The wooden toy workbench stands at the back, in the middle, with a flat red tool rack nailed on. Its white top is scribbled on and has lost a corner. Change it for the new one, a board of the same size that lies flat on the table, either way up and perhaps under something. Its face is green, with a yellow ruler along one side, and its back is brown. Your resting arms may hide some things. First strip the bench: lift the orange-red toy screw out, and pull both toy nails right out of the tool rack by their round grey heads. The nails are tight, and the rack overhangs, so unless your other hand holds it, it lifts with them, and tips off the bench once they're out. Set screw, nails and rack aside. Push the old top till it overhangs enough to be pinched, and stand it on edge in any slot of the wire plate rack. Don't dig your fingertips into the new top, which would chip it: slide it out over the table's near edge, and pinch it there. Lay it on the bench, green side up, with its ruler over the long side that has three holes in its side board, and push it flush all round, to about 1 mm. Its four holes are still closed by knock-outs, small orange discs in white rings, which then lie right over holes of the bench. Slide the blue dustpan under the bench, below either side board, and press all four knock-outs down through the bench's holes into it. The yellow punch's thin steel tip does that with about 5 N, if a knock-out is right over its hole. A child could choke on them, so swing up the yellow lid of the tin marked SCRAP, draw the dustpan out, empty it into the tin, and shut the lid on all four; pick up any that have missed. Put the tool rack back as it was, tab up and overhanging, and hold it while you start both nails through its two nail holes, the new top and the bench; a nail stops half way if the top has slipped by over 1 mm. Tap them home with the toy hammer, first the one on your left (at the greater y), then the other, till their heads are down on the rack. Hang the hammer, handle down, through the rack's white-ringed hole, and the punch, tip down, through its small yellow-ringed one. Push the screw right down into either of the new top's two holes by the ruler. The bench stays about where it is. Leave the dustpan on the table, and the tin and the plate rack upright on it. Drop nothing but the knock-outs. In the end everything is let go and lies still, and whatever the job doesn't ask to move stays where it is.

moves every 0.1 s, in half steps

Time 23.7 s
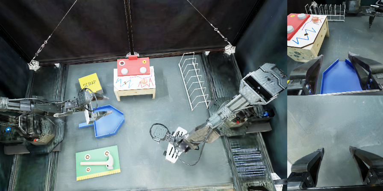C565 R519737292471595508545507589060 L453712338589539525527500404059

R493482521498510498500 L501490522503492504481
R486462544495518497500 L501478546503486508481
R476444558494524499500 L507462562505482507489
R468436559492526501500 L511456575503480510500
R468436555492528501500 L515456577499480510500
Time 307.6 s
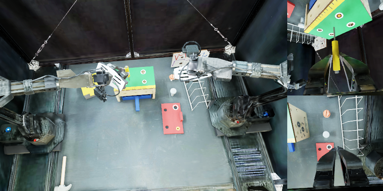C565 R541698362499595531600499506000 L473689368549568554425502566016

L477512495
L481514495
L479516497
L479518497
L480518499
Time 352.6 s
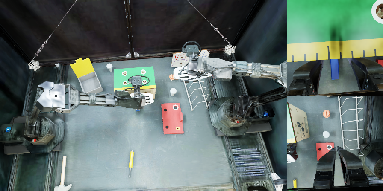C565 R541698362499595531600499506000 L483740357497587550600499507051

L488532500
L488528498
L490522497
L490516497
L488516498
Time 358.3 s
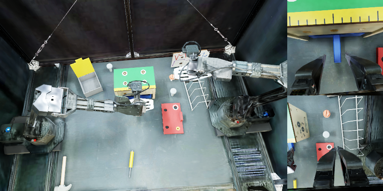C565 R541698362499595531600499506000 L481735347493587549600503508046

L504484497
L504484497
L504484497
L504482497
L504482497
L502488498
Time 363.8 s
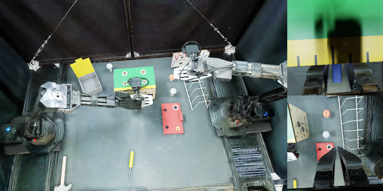C565 R541698362499595531600499506000 L482743356496587549600501507020

L506498428
L510498414
L511498409
L510498412
L508498414
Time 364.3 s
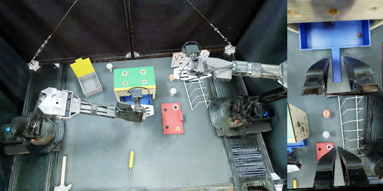C565 R541698362499595531600499506000 L482744342494587549600502509020

L510496414
L513496411
L515496409
L514496415
L512496426
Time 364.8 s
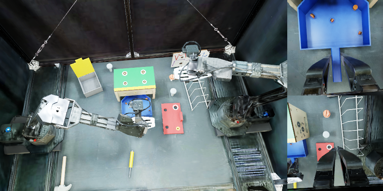C565 R541698362499595531600499506000 L483744328494587549600502508020

L511494438
L510494454
L508494458
L509494462
L510494460
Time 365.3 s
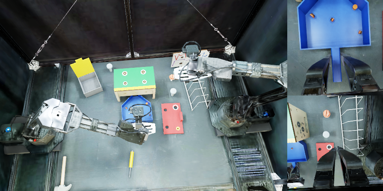C565 R541698362499595531600499506000 L483744321494587549600502509020

L510494460
L508494460
L508494460
L508494460
L507494467
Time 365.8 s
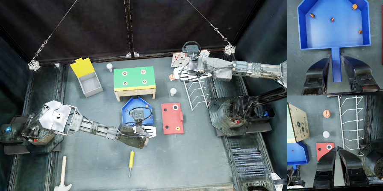C565 R541698362499595531600499506000 L484744317494587549600502509020

L508494473
L507494477
L507494481
L505494481
L505494481
L505494481
L505494481
L505494481
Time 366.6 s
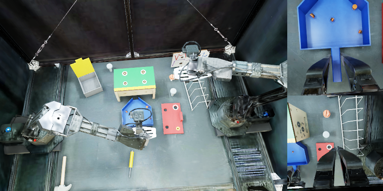C565 R541698362499595531600499506000 L484744316494587549600502509020

L506494483
L506494489
L506494497
L505494503
L503496508
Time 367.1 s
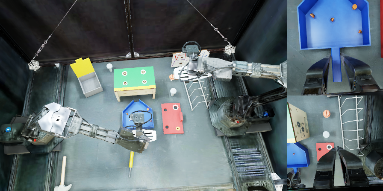C565 R541698362499595531600499506000 L484743313495587549600501507020

L501496508
L501496508
L501496508
L501496508
L501496508
L501496506
L501498506
L501498506
L501498506
L501498506
L501498506
L503498504
L502482500510500501490
L499468496518500501490
L503460490524500501490
L501462480525502503490
L499476482516502502490
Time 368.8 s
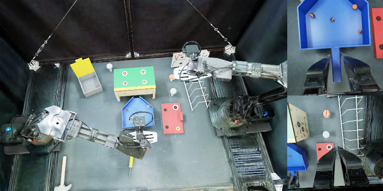C565 R541698362499595531600499506000 L485737313495580559600502507020

L501490490508500501490
hold
hold
hold
hold
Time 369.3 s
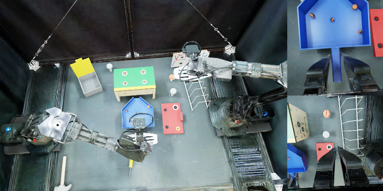C565 R541698362499595531600499506000 L485735312494578562600502507020

hold
hold
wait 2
L471492496500494500490
L442486490498488500490
L442482490498490500490
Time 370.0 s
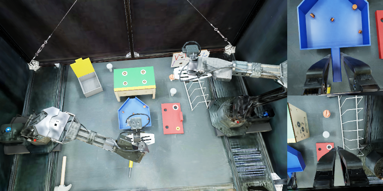C565 R541698362499595531600499506000 L480736312491578562599502511020

L435474487496490501490
L425474486496488501490
L438478489496490501490
L434480489496490501490
L422480489496486501490
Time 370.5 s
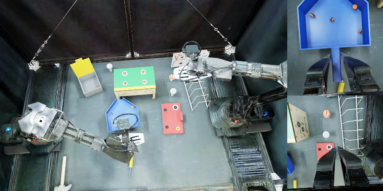C565 R541698362499595531600499506000 L467732309486579560598502520020

L434482491498488500490
L431482496498488502490
L421482499496486503490
L436486503496488503490
L436490515496490503490
